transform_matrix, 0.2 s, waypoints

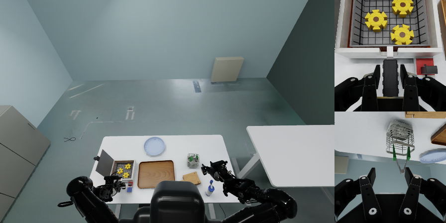R 401 -269 219, 73 20 -65, -27 96 -1, 61. L 320 380 57, 49 0 -87, 1 -100 0, 37. Camera -54 -2 1239, 69 1 -72, 0 -100 -2
right matrix: -0.624 -0.272 0.733 0.401 -0.181 0.962 0.203 -0.269 -0.760 -0.006 -0.650 0.219; gripper: 0.061
left matrix: 0.869 0.010 0.495 0.320 0.010 -1.000 0.002 0.380 0.495 0.003 -0.869 0.057; gripper: 0.037

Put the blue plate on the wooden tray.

right matrix: -0.621 -0.271 0.735 0.401 -0.177 0.963 0.206 -0.269 -0.763 -0.002 -0.646 0.219
left matrix: 0.870 0.015 0.492 0.320 0.012 -1.000 0.009 0.380 0.492 -0.002 -0.870 0.097; gripper: 0.038
